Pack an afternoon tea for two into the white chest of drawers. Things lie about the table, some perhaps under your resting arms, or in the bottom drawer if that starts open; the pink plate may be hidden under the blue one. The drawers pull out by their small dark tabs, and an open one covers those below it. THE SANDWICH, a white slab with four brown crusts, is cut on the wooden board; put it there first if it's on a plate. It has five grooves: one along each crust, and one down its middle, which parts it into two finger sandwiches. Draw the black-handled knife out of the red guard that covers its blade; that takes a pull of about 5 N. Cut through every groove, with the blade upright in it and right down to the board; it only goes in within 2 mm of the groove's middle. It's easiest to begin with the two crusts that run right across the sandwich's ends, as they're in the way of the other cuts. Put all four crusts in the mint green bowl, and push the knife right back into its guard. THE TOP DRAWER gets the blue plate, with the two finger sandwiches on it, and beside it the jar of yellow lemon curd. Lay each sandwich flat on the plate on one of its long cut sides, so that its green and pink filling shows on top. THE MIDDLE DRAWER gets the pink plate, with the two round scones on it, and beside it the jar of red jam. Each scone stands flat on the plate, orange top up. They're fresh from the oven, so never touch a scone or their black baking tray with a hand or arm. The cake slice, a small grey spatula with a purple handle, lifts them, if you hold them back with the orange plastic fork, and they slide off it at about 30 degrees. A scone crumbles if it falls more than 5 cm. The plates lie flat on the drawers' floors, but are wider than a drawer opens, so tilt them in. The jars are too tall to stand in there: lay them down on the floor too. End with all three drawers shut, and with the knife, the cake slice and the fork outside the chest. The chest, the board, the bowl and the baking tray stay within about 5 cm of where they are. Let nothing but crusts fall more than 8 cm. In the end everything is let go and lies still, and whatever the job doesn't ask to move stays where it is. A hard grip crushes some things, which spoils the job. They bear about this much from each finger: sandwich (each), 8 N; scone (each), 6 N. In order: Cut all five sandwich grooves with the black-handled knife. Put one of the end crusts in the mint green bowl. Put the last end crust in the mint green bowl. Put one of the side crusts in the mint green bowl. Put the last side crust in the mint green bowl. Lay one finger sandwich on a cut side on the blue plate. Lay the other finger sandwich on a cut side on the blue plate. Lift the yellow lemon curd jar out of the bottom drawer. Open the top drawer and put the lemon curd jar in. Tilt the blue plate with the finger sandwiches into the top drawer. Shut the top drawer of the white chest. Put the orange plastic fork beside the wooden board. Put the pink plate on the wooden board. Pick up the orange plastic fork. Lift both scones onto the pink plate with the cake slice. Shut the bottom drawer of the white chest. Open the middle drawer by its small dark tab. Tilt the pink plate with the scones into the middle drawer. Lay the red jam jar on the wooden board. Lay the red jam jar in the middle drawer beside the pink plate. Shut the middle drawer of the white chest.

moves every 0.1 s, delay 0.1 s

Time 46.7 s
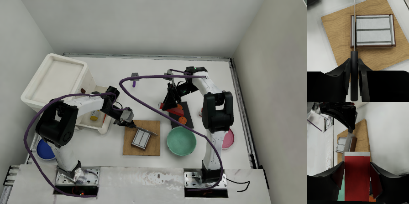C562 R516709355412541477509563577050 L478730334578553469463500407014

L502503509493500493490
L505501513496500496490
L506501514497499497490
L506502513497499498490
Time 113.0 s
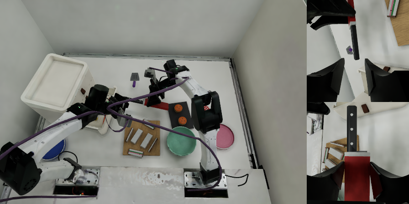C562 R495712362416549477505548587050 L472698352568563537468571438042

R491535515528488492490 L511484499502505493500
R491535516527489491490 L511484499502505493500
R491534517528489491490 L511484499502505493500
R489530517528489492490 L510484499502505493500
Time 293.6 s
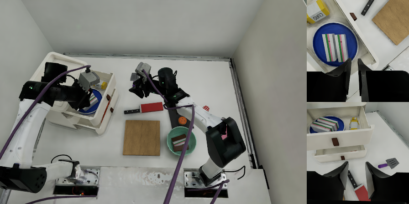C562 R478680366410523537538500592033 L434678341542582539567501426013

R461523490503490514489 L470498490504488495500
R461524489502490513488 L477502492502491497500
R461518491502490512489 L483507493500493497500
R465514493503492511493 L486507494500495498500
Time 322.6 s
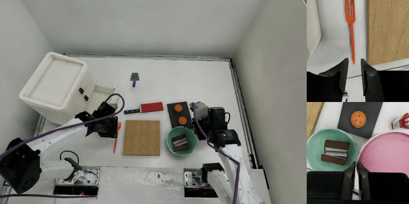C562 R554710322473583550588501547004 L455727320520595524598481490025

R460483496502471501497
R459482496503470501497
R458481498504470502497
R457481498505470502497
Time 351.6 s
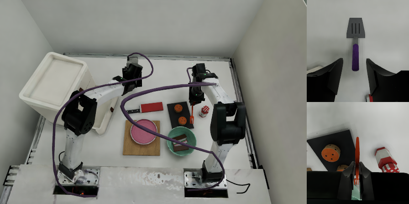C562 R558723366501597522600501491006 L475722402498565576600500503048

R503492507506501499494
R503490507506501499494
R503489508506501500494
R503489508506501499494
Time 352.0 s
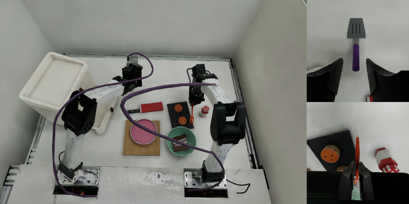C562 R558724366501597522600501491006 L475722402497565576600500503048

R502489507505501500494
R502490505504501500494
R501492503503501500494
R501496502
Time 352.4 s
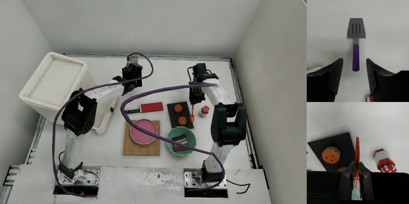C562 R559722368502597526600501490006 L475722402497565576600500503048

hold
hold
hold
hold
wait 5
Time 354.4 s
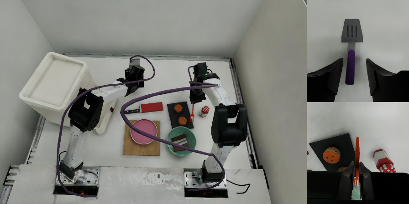C562 R559721368502596527599501489006 L477730406498564577600500503048

L496507502499500500500
L495511501
L494513500
L494511500498500501500
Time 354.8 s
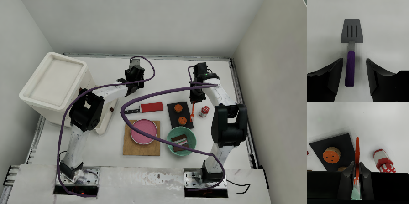C562 R559721368502596527599501489006 L477732406498564577600500504048

L495507500
L495506499
L496505499
L496504499
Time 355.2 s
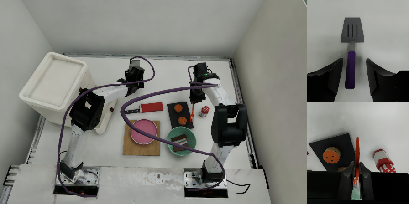C562 R559721368502596527599501489006 L477733406497565576600500504048

L496504500
L496504499
L496504499
L497504499
L498504499
L500504498
L501504498
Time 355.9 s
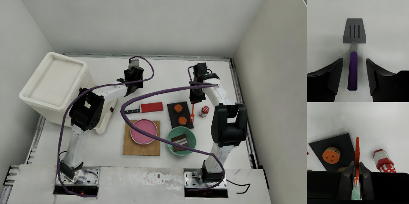C562 R559722368502596527599501489006 L476733407497565576600500504048

L501503498
L500503498
L500502498
L500502498
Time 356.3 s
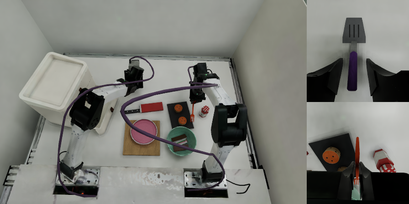C562 R559722368502596527599501489006 L476734407497565576600500504048

L500501498
hold
hold
hold
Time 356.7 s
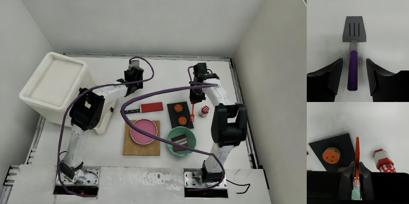C562 R559722368502596527599501489006 L476734406497566575600501504048

hold
hold
L500499500500500500460
L500499500500500500460
L501499500500500500467
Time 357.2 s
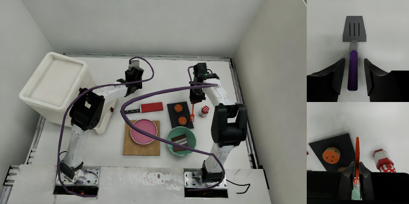C562 R559722368502596527599501489006 L476734406497566575600501504027

L500499500500500500490
L500499500500500500491
L500499500500500500491
L501478498500502500490
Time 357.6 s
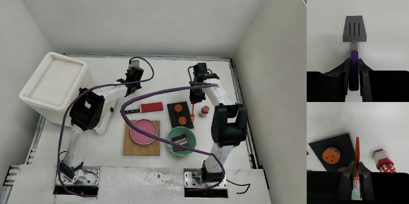C562 R559722368502596527599501489006 L476734406497566575600501504016

L502457495499504501490
L511449487500513501490
L521442481501521500490
L528445478504527499490
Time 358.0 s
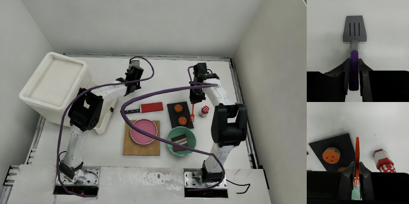C562 R559722368502596527599501489006 L476731404499568573600503499016

L529456473504530499490
L530471468502532500490
L531478467501532501490
L531477468502532500490
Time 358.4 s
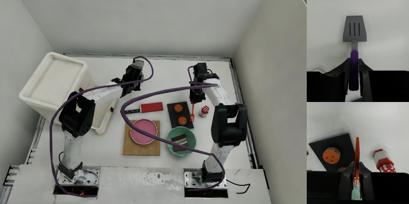C562 R559721368502596527599501489006 L480724396516569570597503474016

L531473469503531499490
L531470468503532498490
L530470469503532498490
L529472467502532498490
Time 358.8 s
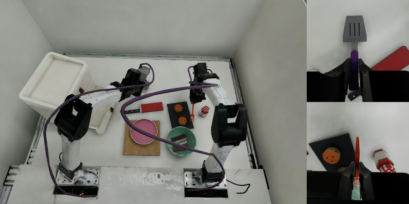C562 R559721368502596527599501489006 L485724387530572562588504452016

L528476464501532499490
L527478461500532500490
L526478460500532500490
L526476460500532500490
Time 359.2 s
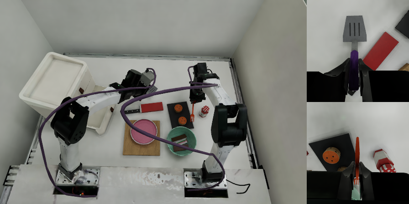C562 R559721368502596527599501489006 L492720378547573550569505428016

L526474461500532499490
L525475460500532499490
L526475460499532499490
L526477460498532499490
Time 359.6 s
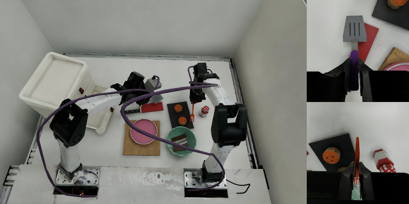C562 R559721368502596527599501489006 L497720367556576533547504412016

L527479461498533499490
L527479461497533498490
L525482460496533499490
L526483462497531498490
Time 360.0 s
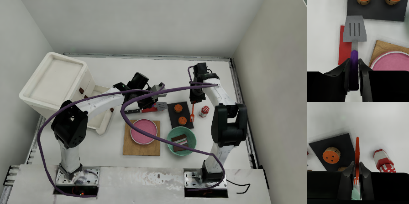C562 R559721368502596527599501489006 L502717358561578516522503402016

L528485465498530498490
L525497471498524497490
L522504479499518496490
L517510486499513496490
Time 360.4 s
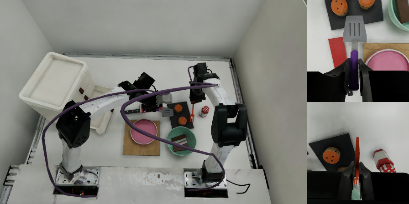C562 R559721368502596527599501489006 L509715351563578501498503400016

L513508490499509496490
L511508491498506497490
L509508490497505497490
L508509489496504498490
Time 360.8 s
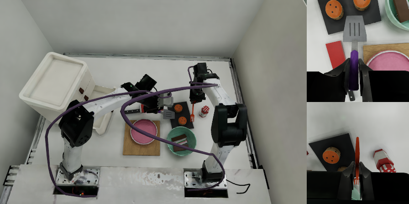C562 R559721368502596527599501489006 L510718351563577499493504400016

L507511489496504498490
L506512489496503498490
L506511489496503498490
L506508490496503498490
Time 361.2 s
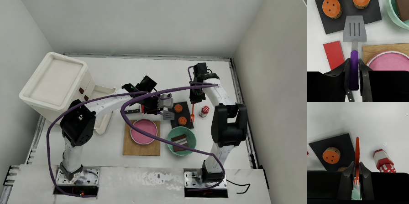C562 R559721368502596527599501489006 L510721350563578498493503400016

L507504491497503498490
L507502491497503497490
L507501491497503497490
L507501490497503498490
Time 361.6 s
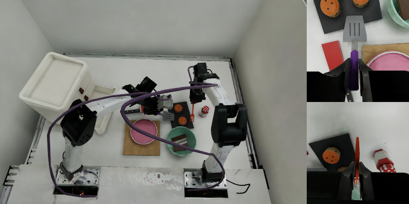C562 R559721368502596527599501489006 L510722350563578498493503400016

L507500490497503498490
L507500491497503498490
L505500493497502498490
L502500497
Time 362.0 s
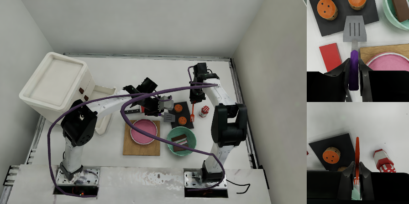C562 R559721368502596527599501489006 L511722348563577495491502400016

hold
hold
hold
hold
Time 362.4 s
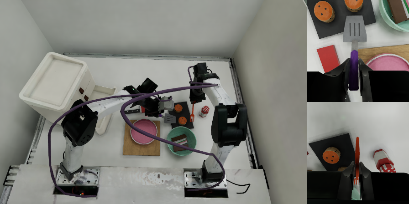C562 R559721368502596527599501489006 L512722347564576493489500401016

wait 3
R497505505503500500494 L502503503
R493510510506499499494 L504507503501500499490
R491515508506499499494 L505511503
R491520504505500499494 L505512504
R490521497501500499494 L504514502
R490519495499500499494 L502518500500500500490
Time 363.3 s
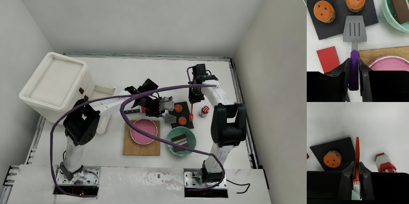C562 R558724369502595530600502490006 L513725348565576494489501401016

R493514498 L500515498
R495513498 L499511497498500501490
R497511497 L499505497
R498509498 L499503497
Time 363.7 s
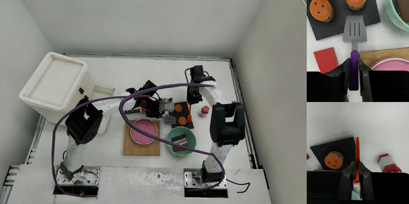C562 R556726369501596530600502491006 L513728349564576493489500401016

R498509498 L499503497
R498509497 L499503497
R498508498 L501505497499499502490
R499505499 L504507497498498504490
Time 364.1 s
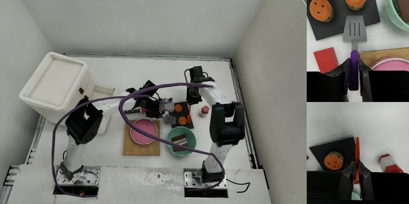C562 R556727369502596529600501490006 L513728348564576493489500401016

R500502501 L509507497498498504490
L515506497499498504490
L518505495499498504490
L519503495500498504490
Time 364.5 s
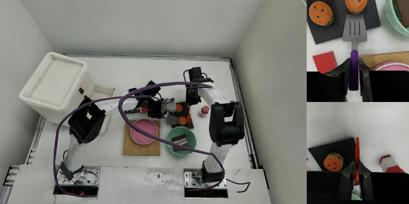C562 R556728369502595530600501490006 L516729348565576493490499401016

L519500497500498503490
L518498500501498502490
L515496501501498502490
L510495503502498502490
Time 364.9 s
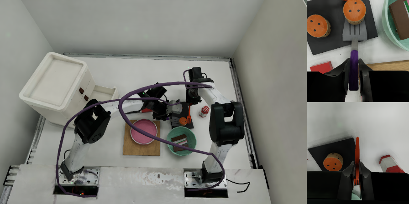C562 R556728369503595530599500490006 L523730346564576491489497401016

L509495502502498502490
L509495502503499501490
L511494502503499501490
L512494502503499501490
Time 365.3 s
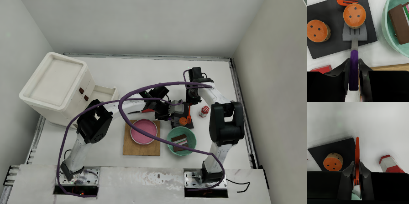C562 R556728369503595530599500490006 L525730346564576490489497401016

L513494503503499500490
L510494503503499500490
L507494504503499500490
L505494504503498501490
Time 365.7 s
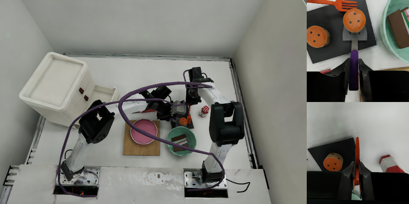C562 R556728369503595530599500490006 L527730345564576490488497401016

L505493504503499501490
L505494504503499501490
L505494504504499500490
L504494504504499500490
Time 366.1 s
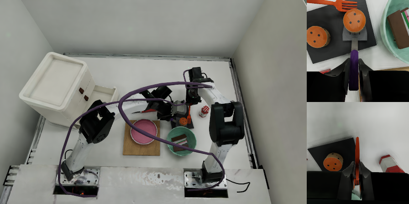C562 R556728369503595530599500490006 L527730345564576490488497401016

L503495504503499499490
L502495504
L501495504
L501495504
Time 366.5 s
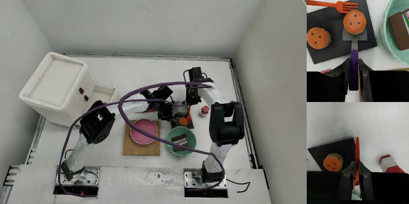C562 R556728369503595530599500490006 L528730345563577492489498401016

L501495503
L501495502
L501495502
L501496501
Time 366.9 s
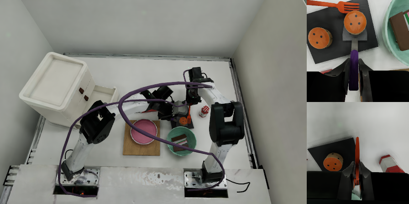C562 R556728369503595530599500490006 L528730346563577493489499401016

L501496501
L501496501
L501496501
L501496501
L500496501
L500496501
L501497500
L501497500
L501497500
L500497500
L501497500
R507487497 L501497499
R515474494500499500494 L501497500
R517469493 L500497500
R516456497 L500489500500500496490
R514447503504501500494 L501481500500501492490
